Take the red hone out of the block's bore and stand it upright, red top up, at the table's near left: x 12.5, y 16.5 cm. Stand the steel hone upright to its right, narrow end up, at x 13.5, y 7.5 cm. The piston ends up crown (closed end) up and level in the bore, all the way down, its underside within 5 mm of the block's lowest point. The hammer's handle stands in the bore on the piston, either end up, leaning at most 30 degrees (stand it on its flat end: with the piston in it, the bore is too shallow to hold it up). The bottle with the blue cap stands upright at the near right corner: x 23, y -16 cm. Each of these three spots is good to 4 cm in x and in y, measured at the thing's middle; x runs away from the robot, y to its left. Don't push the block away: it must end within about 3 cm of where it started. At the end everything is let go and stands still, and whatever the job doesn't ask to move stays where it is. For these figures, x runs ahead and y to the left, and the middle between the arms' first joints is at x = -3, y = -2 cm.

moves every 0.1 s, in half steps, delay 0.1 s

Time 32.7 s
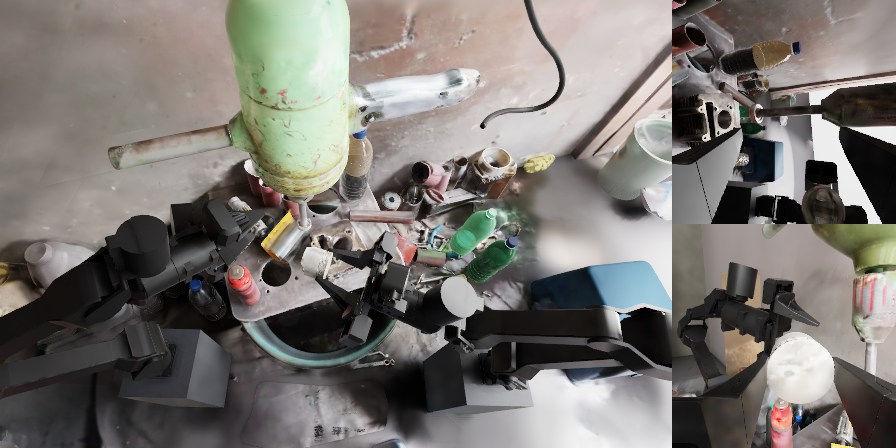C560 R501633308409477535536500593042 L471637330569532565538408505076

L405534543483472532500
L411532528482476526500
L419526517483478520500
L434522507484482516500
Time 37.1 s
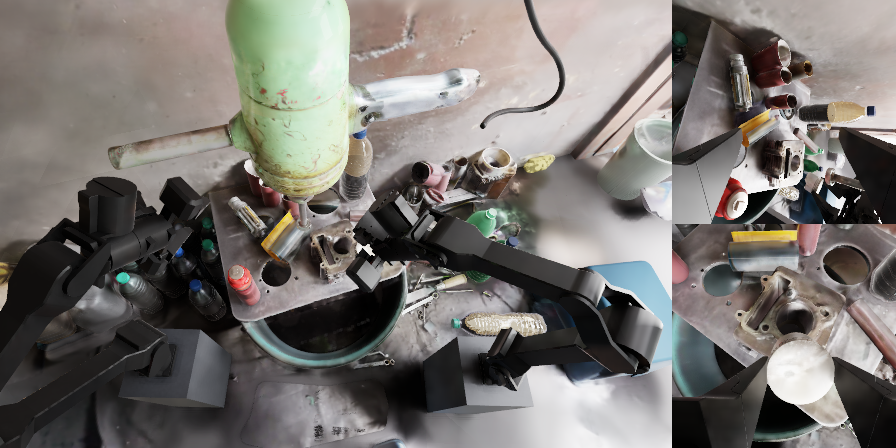C560 R522678336457583536560497580042 L443646338538561570556425535076

R486502512
R484500512498500498490
R489502508
R488502510499500496490
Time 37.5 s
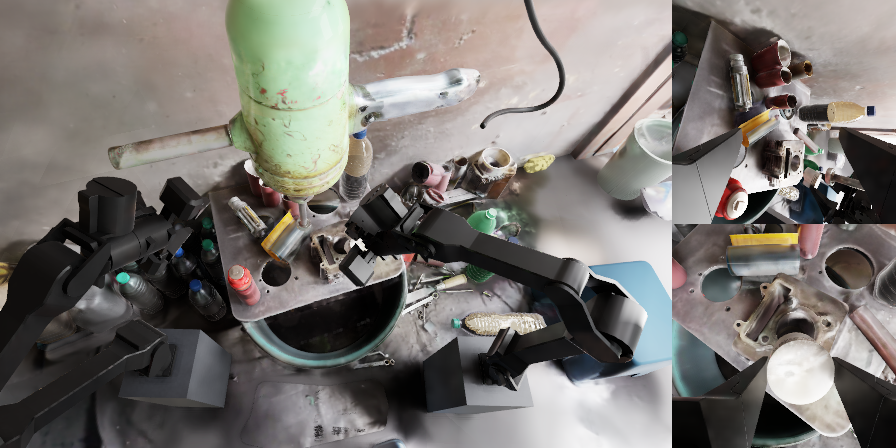C560 R519678339458584534560498580042 L443646338538561570556425535076

R488502510
R484498512
R484502512498500498490
R484502512
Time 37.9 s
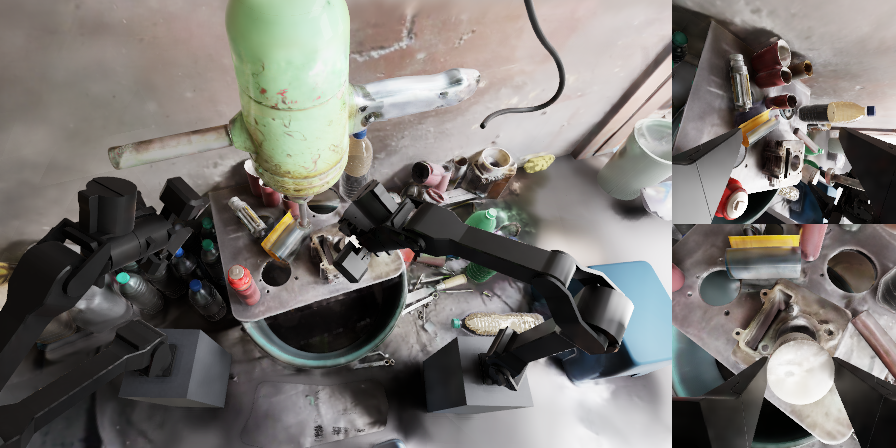C560 R516679341460586533560497580042 L443646338538561570556425535076

R484502512496500497490
R488500510
R491504509
R489510508
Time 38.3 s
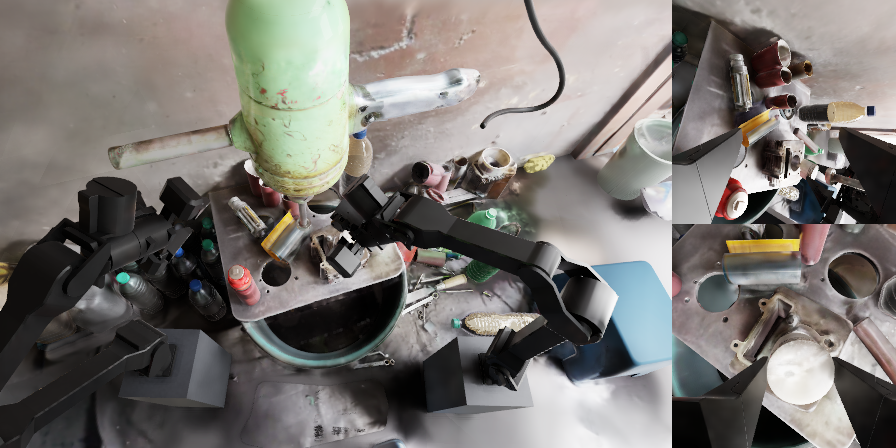C560 R513679343461587531560498580042 L443646338538561570556425535076

R486512510
R493508509
R497506506
R502510502
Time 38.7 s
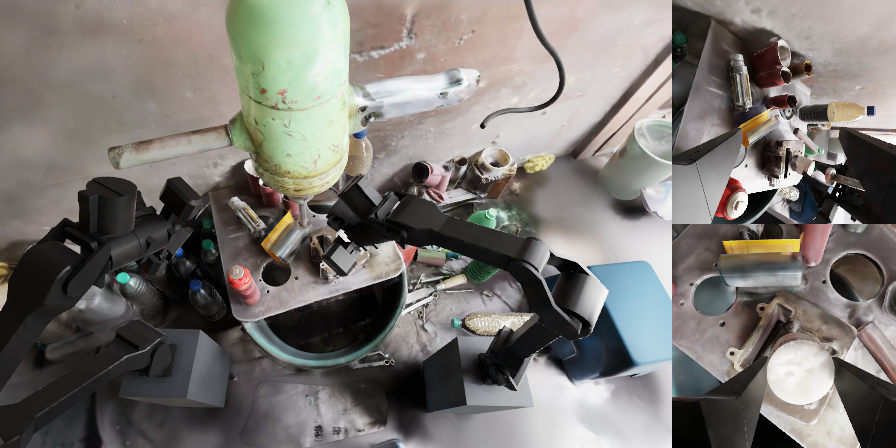C560 R512681344461587531560498580042 L443646338538561570556425535076

R502512500
R502512498
R507508497
R507508495
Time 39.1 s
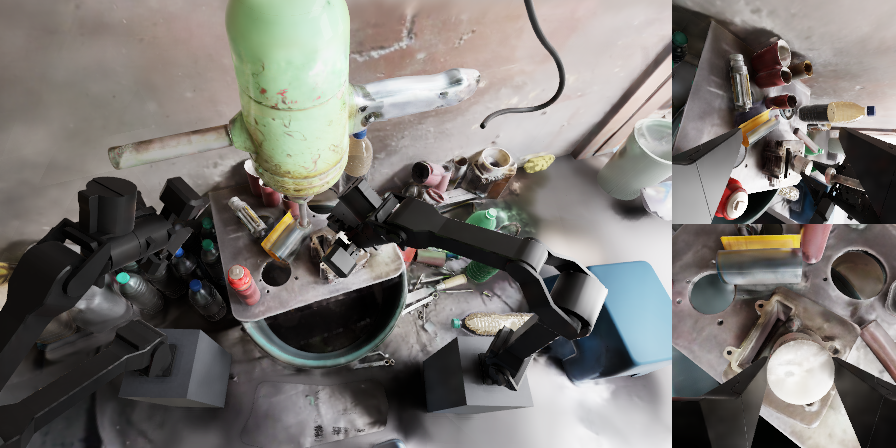C560 R512683344461587531560498580042 L443646338538561570556425535076

R502508498495500491490
R500508500488500484490
R497508504485500480490
R497510504484500482490
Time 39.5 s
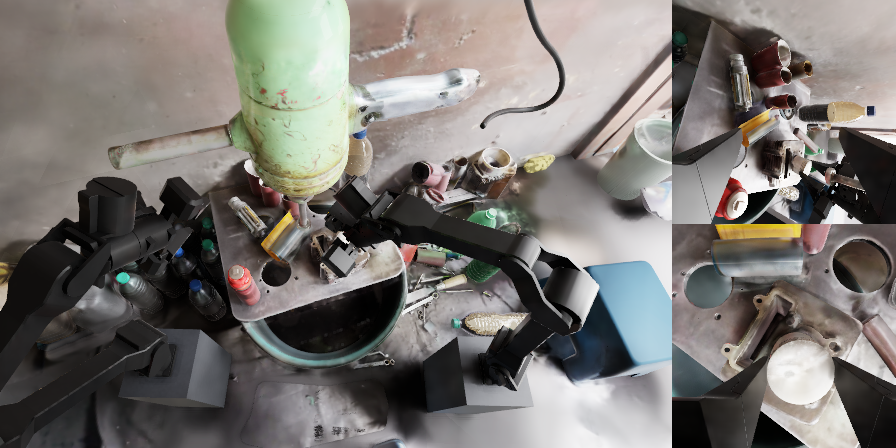C560 R512684344467590527560497580042 L443646338538561570556425535076

R500510502490502486490
R498508502492500487490
R498508502488500486490
R495506503488500486490
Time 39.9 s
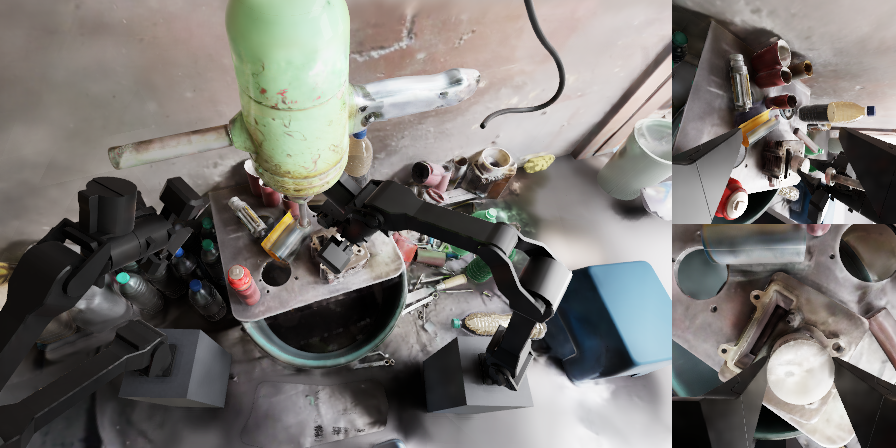C560 R511686345475595521559498581042 L443646338538561570556425535076

R498508502490500488490
R500508502493500491490
R499510504495502491490
R498510502497500495490
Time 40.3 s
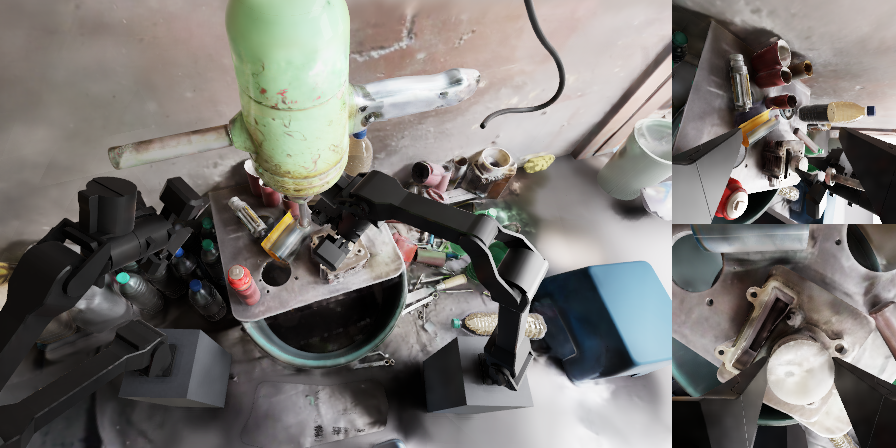C560 R511687345484598513559499581042 L443646338538561570556425535076

R498508502
R500508502
R500508502
R500506500
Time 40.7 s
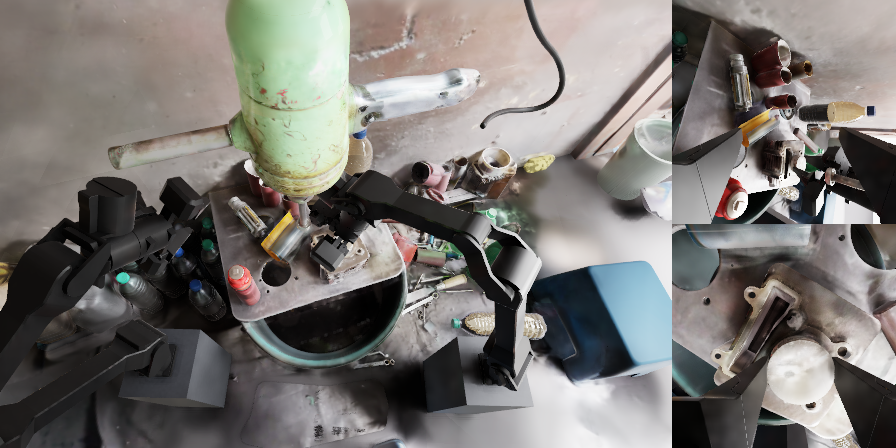C560 R510689345485598512559499581042 L443646338538561570556425535076

hold
hold
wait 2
R500500500500500500516
R500500500500500500516
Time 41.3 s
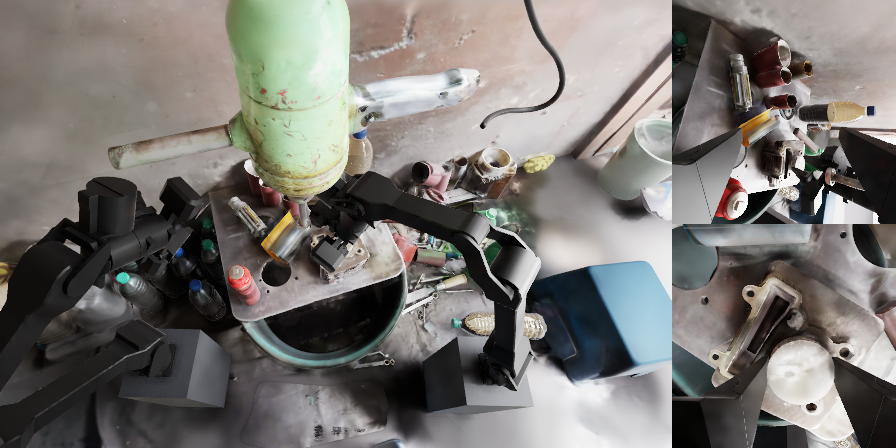C560 R511690345486598512559499581042 L443646338538561570556425535076

R500500502500500500516
hold
hold
hold
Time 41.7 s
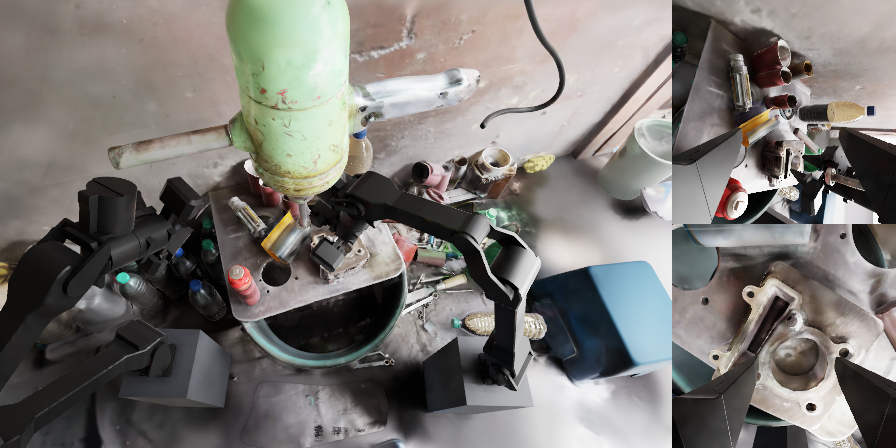C560 R510690345485598512559499581058 L443646338538561570556425535076

hold
R502490498
R505482497
R510464489503500505500
R515454482507500509500
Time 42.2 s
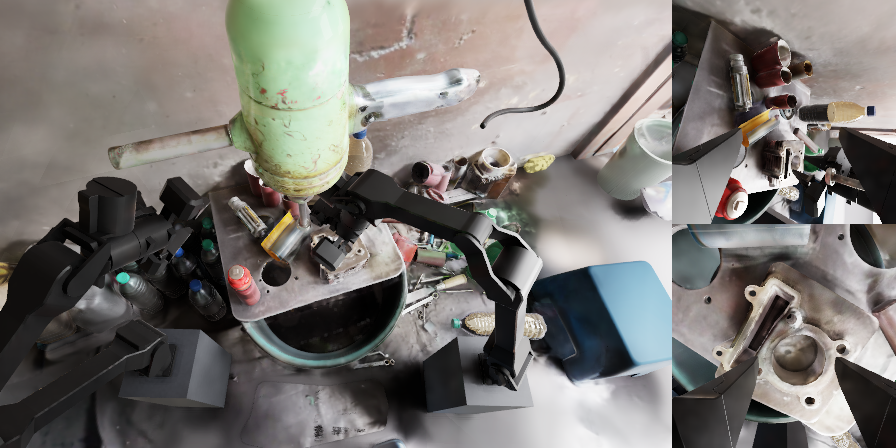C560 R511688345486598512559499581058 L443646338538561570556425535076

R523446469513500520500
R528446462518500527500
R530444458520500531500
R530444458520500531500
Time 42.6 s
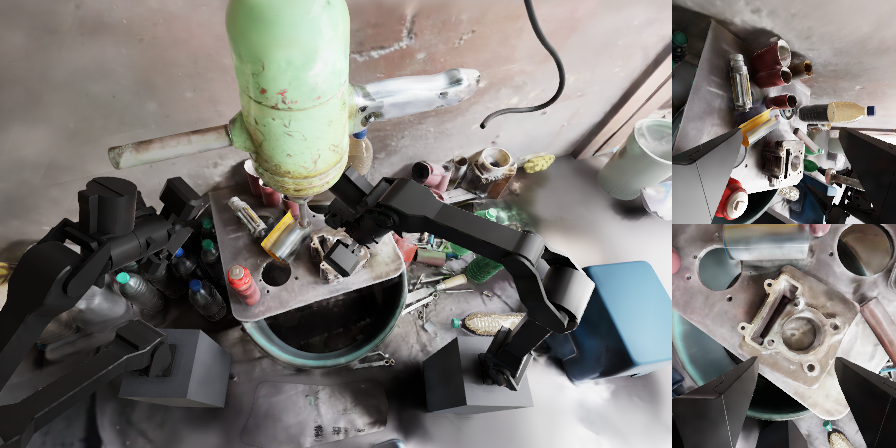C560 R515676339471593522559499581058 L443646338538561570556425535076

R525444455520498531500
R520446456518498531500
R494450455514492532500
R472456454509488534500
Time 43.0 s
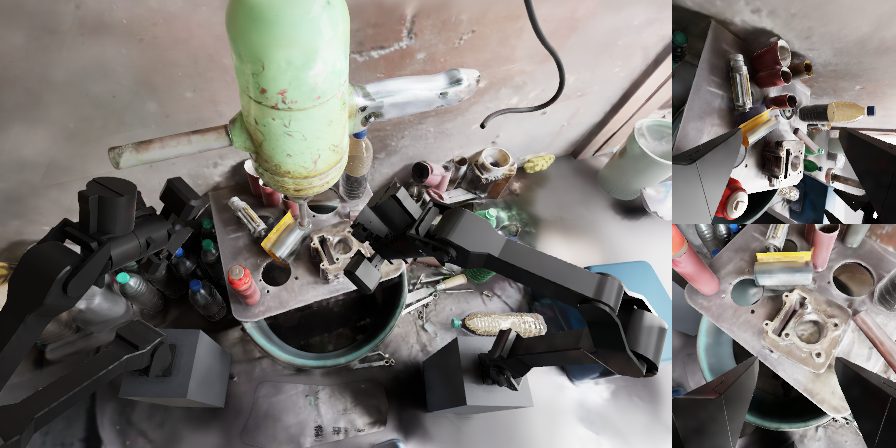C560 R519665330452581533558501582058 L443646338538561570556425535076

R469470463506488525500
R475480474504492517500
R481486481502494512500
R481486481502494512500
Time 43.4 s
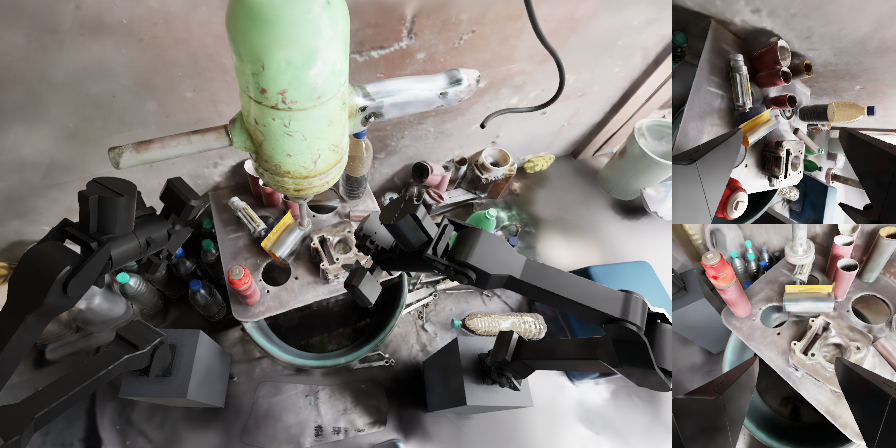C560 R514659324438571533552506585058 L443646338538561570556425535076

R482486481502494512500
R488490488501496508500
R486490486501496508500
R482488483503494510500
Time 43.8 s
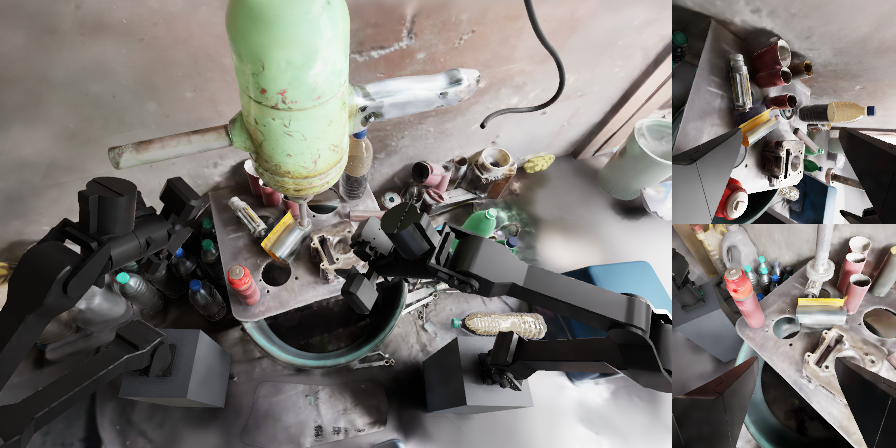C560 R510656321431565531548508587058 L443646338538561570556425535076

R481484481502494514500
R480484483502494514500
R481486481502494512500
R486490486501496508500
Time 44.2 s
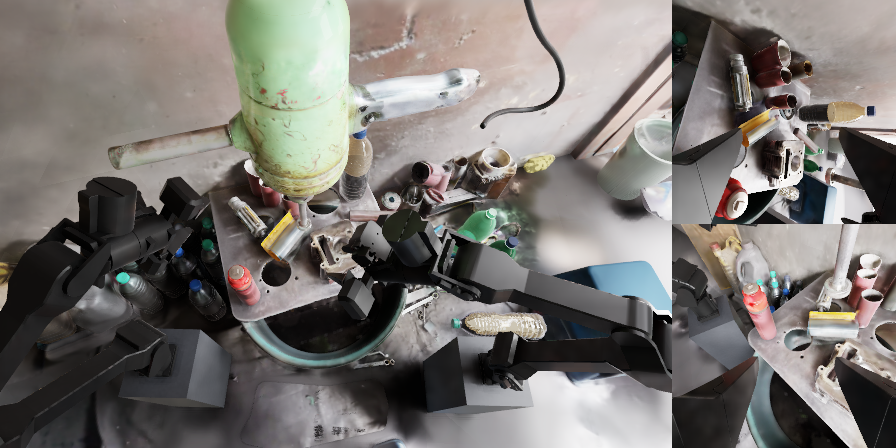C560 R507654318425559530544511589058 L443646338538561570556425535076

R488490486501496508500
R486486484502494512500
R481484481502494514500
R481486481502494512500
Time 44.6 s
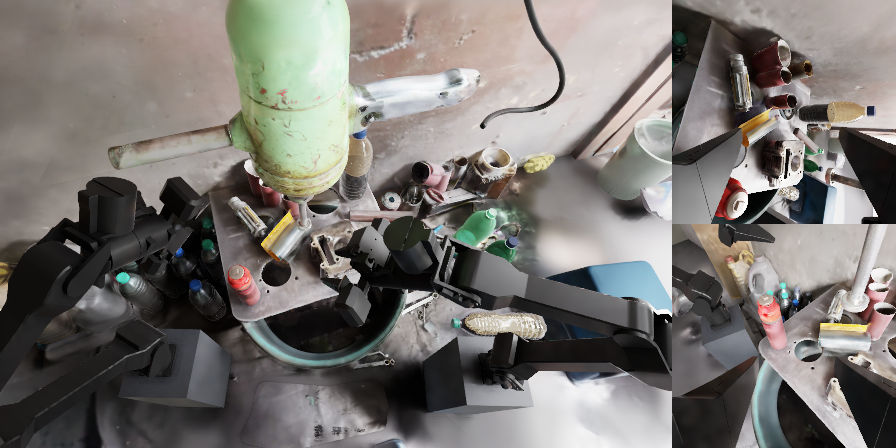C560 R504652315420553528540512591058 L443646338538561570556425535076

R481484481502494512500
R488490486501496508500
R488492488501496506505
R488490488501496508506
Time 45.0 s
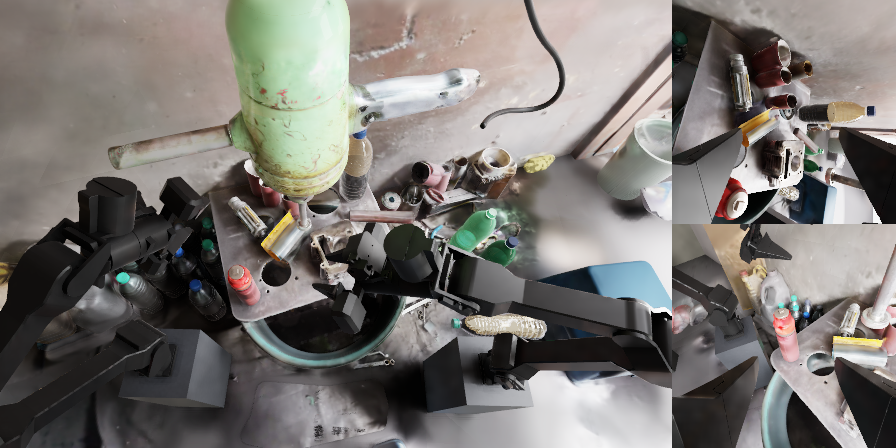C560 R500649311415546525535514592059 L443646338538561570556425535076

R488492486501494508500
R488494488501496508500
R490494488501496508500
R491494493501498506500
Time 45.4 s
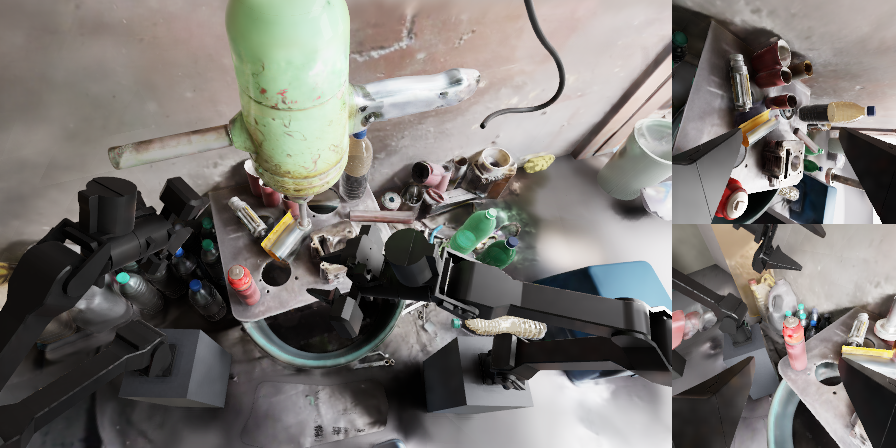C560 R497647309411540523531516594063 L443646338538561570556425535076

R491494493501498504500
R491494493501498504500
R493494493501498506500
R495494495
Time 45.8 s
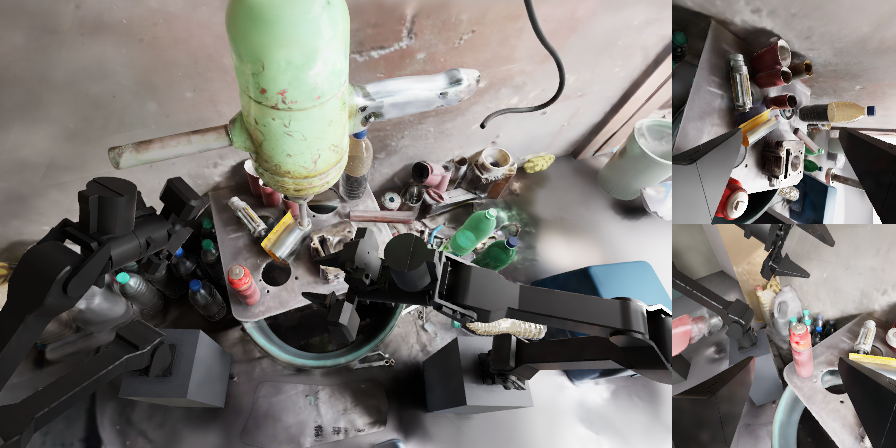C560 R495645307410537522529516594063 L443646338538561570556425535076

R495500495
R495496495500498502500
R495496495501498504500
R495498495501496504500
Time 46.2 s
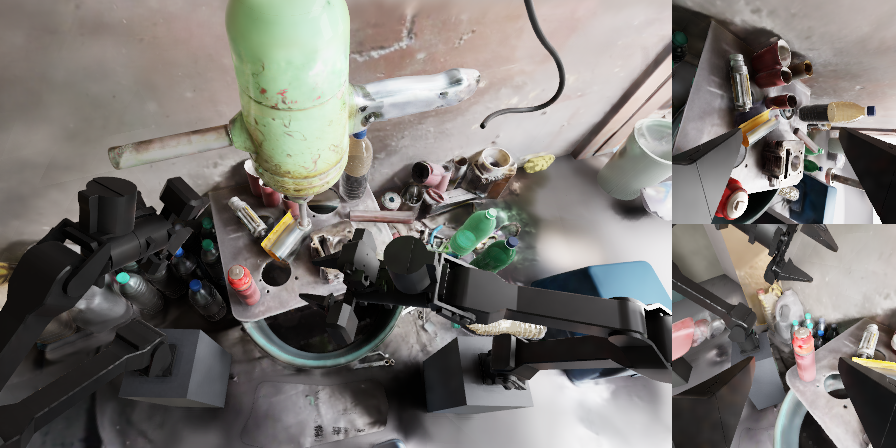C560 R494644306409535521528516595063 L443646338538561570556425535076

R495498495
R495496493499498504500
R493496495499498504500
R493498495501498504500
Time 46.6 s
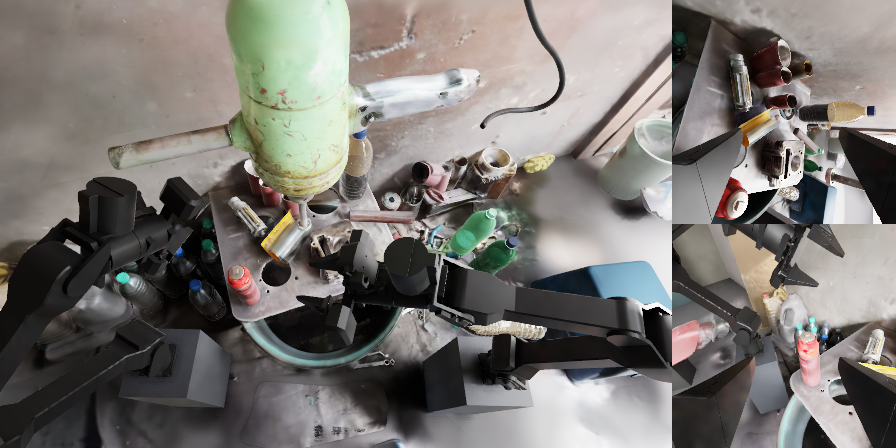C560 R493643305407532520526516595063 L443646338538561570556425535076

R493496495
R497498495499500504500
hold
hold
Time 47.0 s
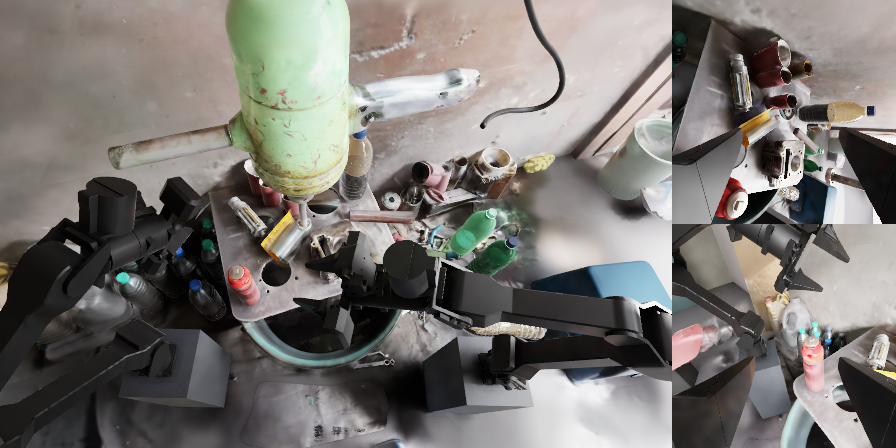C560 R492643304406530519525517595063 L443646338538561570556425535076

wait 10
L501502504500500502500
L506512515495500505500
L512522530489498508500
L516534541482498512500
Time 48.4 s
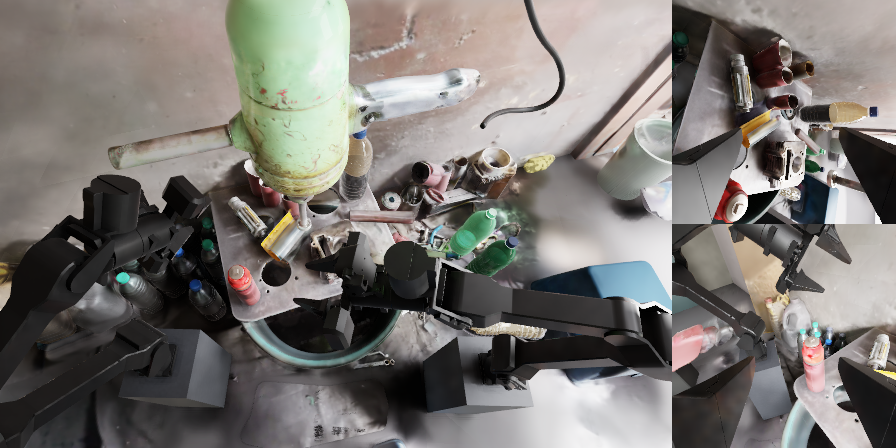C560 R492643304406529519525517595063 L444647339537562569557426536076

L521546550478496513500
L524558558475496517500
L525568562473496518500
L526580560471496520500
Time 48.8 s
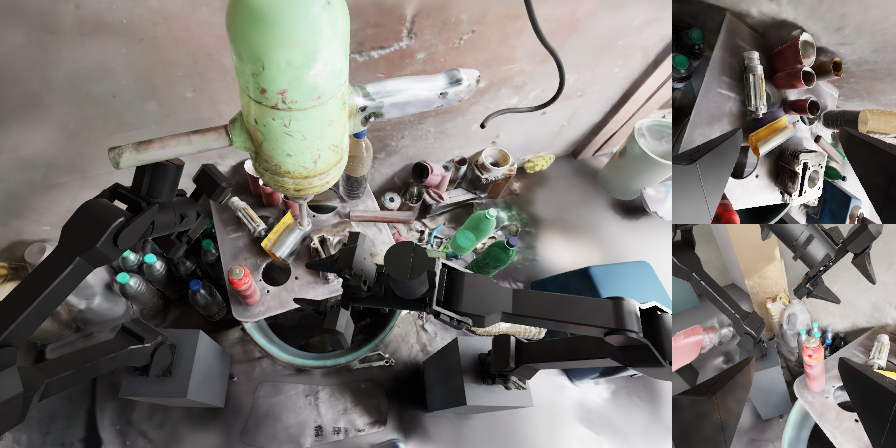C560 R492643304406529519525517595063 L448658350528576558564440548076

L522588558473494520500
L521592552473496520500
L516592543475496519500
L515586535477498517500
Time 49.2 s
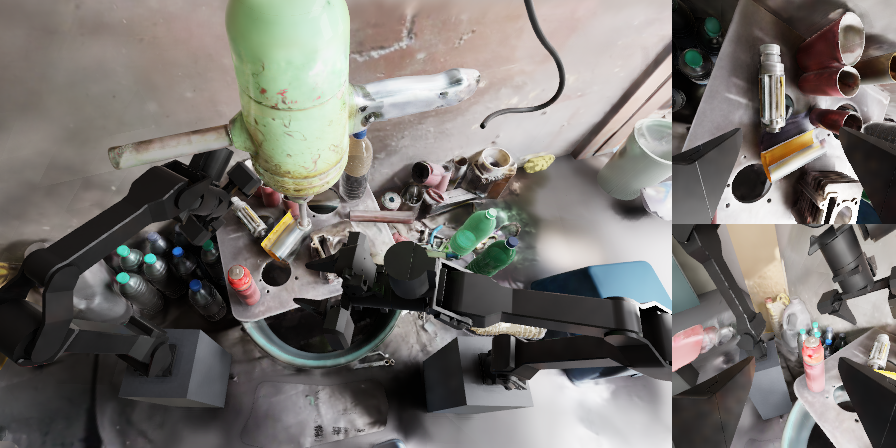C560 R492643304406529519525517595063 L452676360514589543569460560076

L510576526482498516500
L508558517486500512500
L505536511493500507500
L501514504
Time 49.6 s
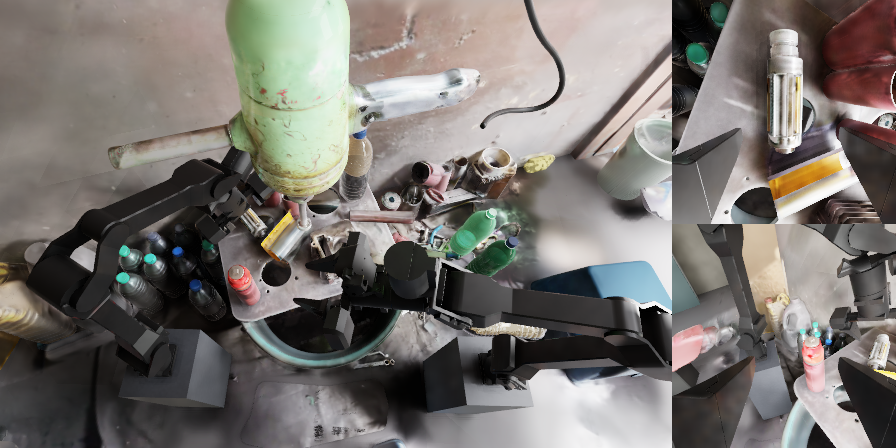C560 R492643304406529519525517595063 L454689364505595532572474565076

hold
hold
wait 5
L500510502500500500490
L499524504498500500490
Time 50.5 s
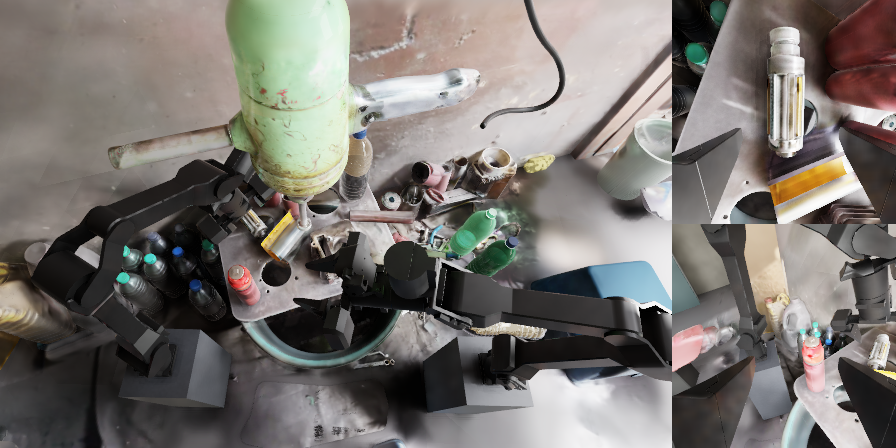C560 R492643304406529519525517595063 L454691365504595531572476565072

L501528504
L501528506500500500494
L501530506500500500489
L503530507
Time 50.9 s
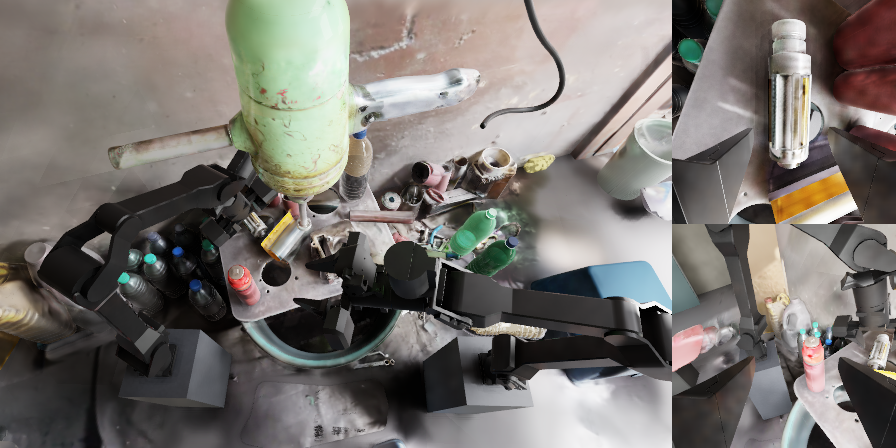C560 R492643304406529519525517595063 L454696365504595531572476565055

L501526504
L501524506
L503526508
L503522508
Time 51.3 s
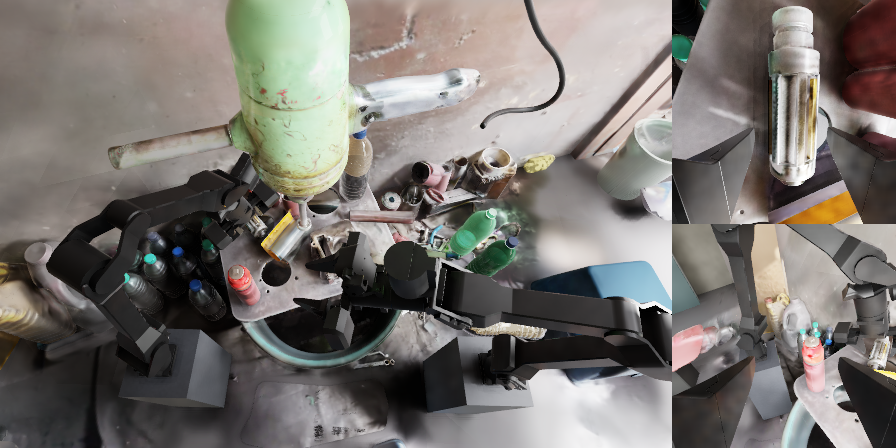C560 R492643304406529519525517595063 L454702367504595531572476565057

L501516504
L499510504
L500506502
hold
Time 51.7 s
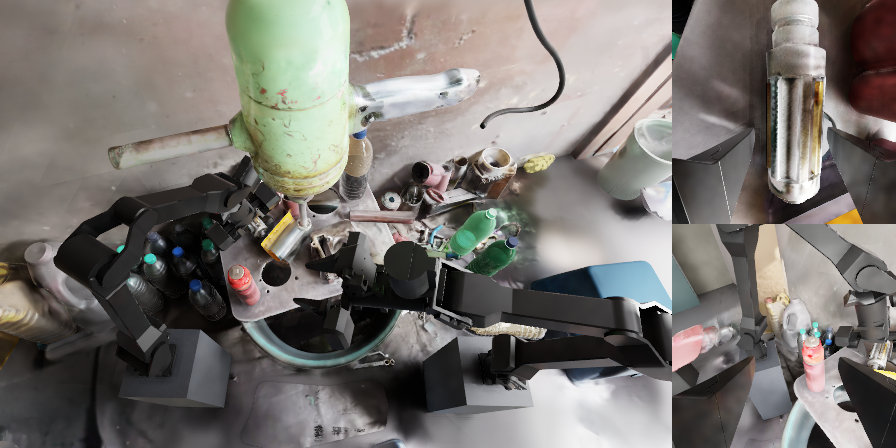C560 R492643304406529519525517595063 L454705367504595531572476565057

L502500500502500500460
L500500502502500500460
L502500500500500500460
L500498500500500500463
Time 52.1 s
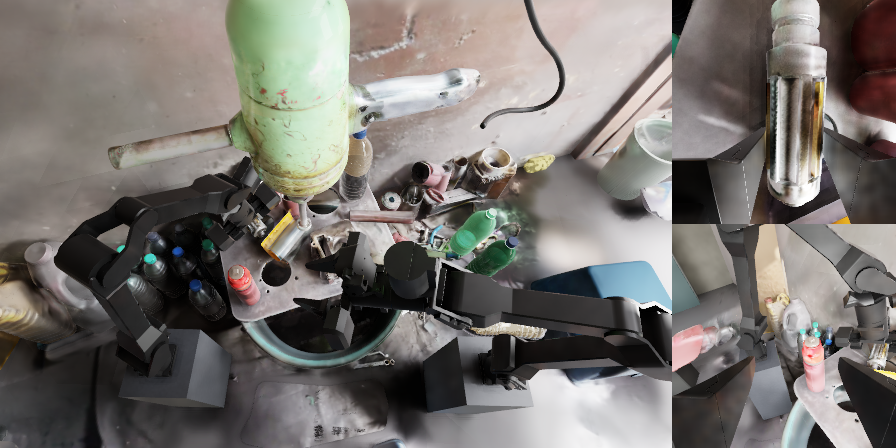C560 R492643304406529519525517595063 L454705368504595531572476565037

L500498500500500498463
L500500502500500498463
L500490498
L498478498
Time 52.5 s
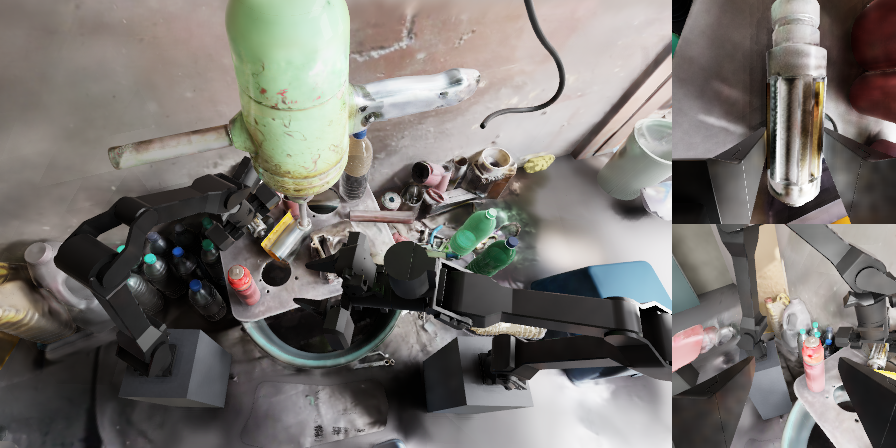C560 R492643304406529519525517595063 L454705368504595531572476565037

L493460493
L491444491
L481424477
L475414464
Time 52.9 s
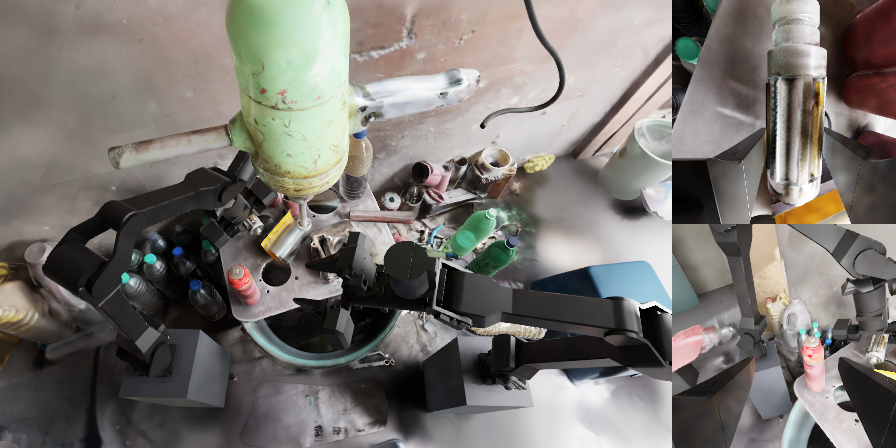C560 R492643304406529519525517595063 L453697365504595530572476566037

L472408458504502501490
L470408455
L475420460512512502490
L483430465518520501490
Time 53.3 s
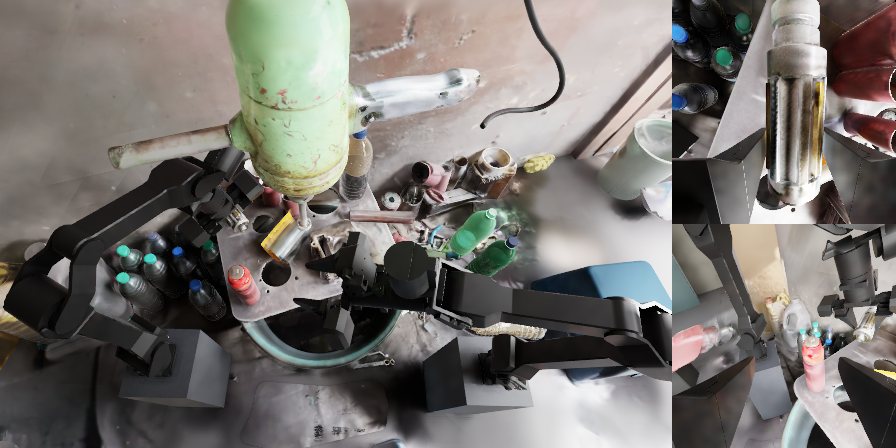C560 R492643304406529519525517595063 L448680357504595531573475564037

L488442468524526501490
L490446468526528500490
L490448468526530500490
L490448468526530502490
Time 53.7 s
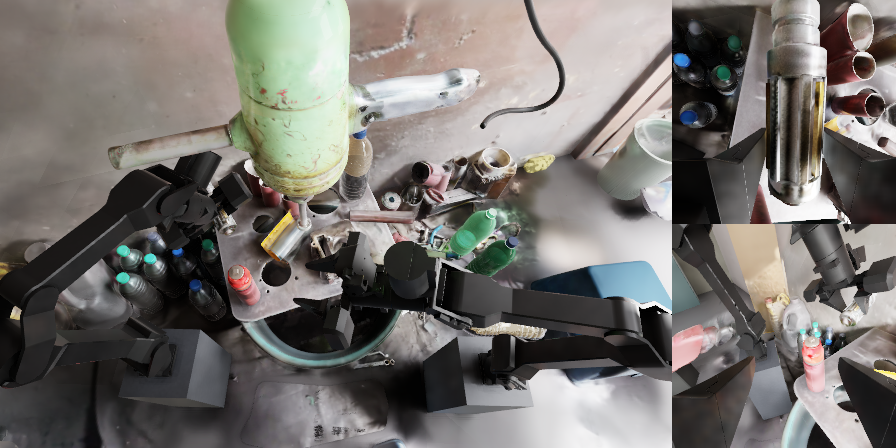C560 R492643304406529519525517595063 L445668351511589544583467545037

L492444469526530500490
L492448469526530500490
L492446469526530500490
L490446468526530502490
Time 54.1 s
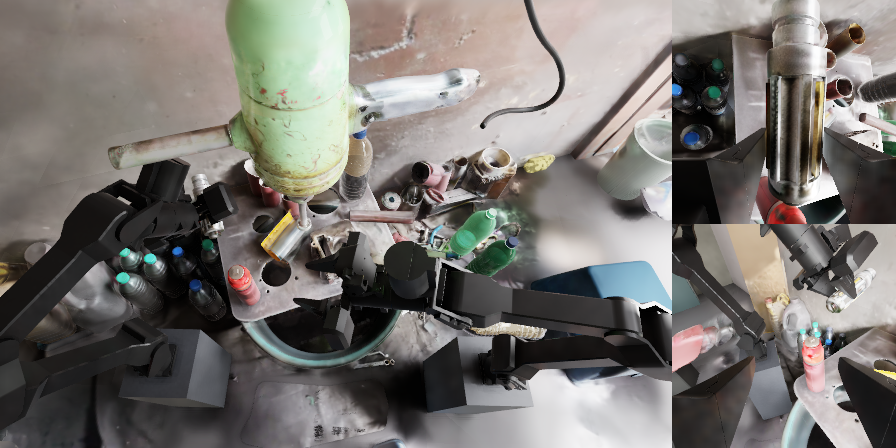C560 R492643304406529519525517595063 L444658345522581555590461521037

L492456475522522501490
L495464481518518501490
L499482490508510499490
L500490498
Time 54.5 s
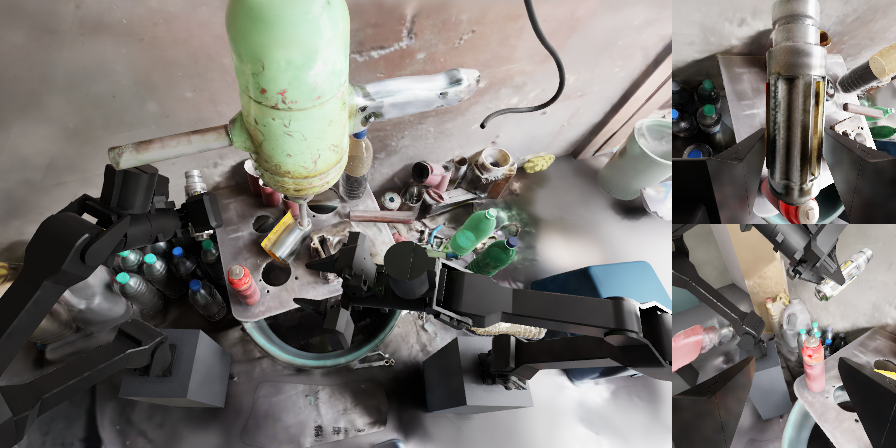C560 R492643304406529519525517595063 L442650340530574561592461502037

L502496500
L500496502
hold
hold
L500496500
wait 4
L506500499502504500490
L521500497510512499490
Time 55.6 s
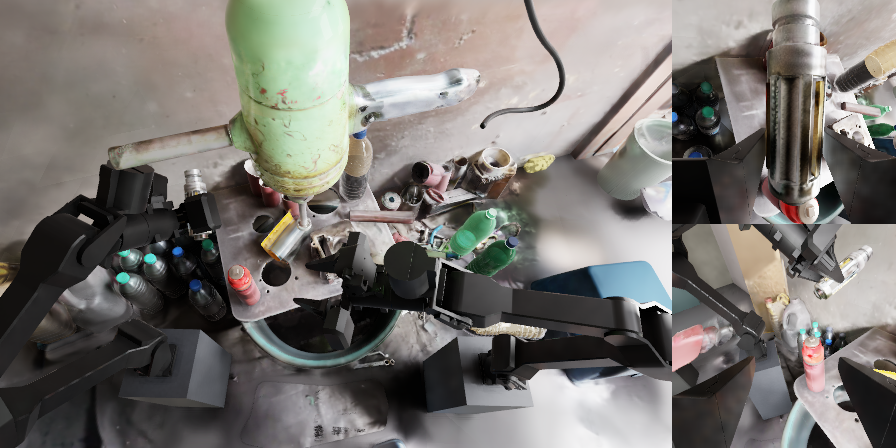C560 R492643304406529519525517595063 L443650340531573561592460501037

L540504490518526501490
L559504482528540502490
L572506474536548501490
L580506461540554500490
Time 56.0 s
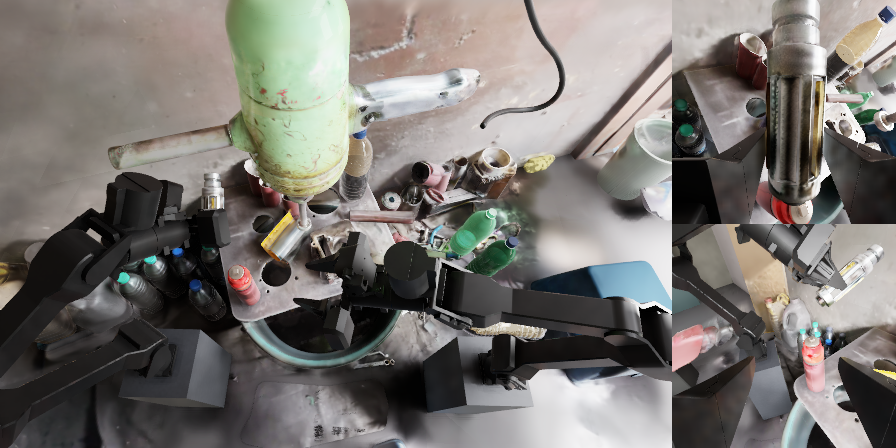C560 R492643304406529519525517595063 L452650337544564563589462476037

L582504447545558496490
L582502437550560493490
L575504428550558491490
L564504420548552489490
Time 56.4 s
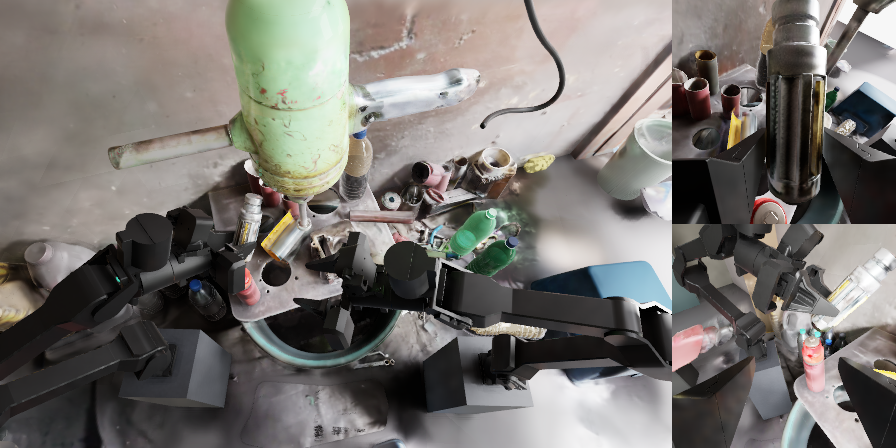C560 R492643304406529519525517595063 L468651327571542556569474432037

L552502419544548486490
L541502425539542483490
L528500435533534484490
L518500448524524487490
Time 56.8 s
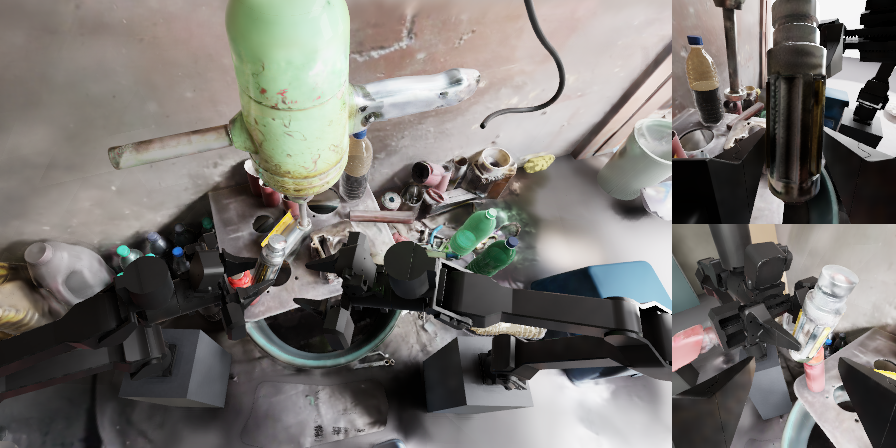C560 R492643304406529519525517595063 L478651311590519538540492409037

L509500469515514492490
L504500488507506497490
hold
hold
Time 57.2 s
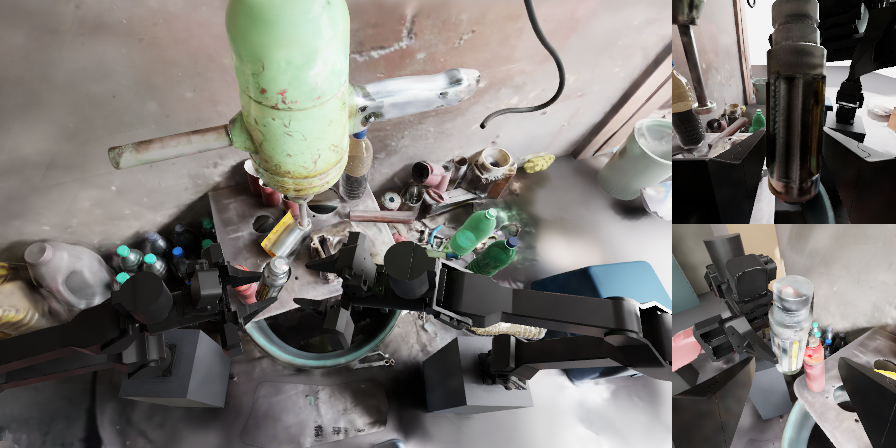C560 R492643304406529519525517595063 L480651305594512531531499405037

hold
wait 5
R487490504
R475480506500500502500
R466472509499502504500
